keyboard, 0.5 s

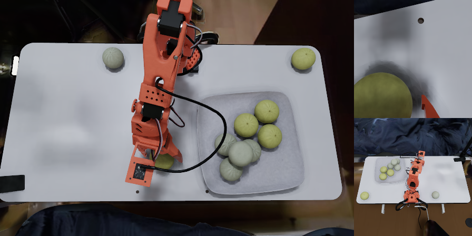R -42 503 31, -11 90 -41, -97 0 24, 71. Camera 531, 2 97 23, 100 -2 0

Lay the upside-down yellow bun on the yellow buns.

> d4 x13
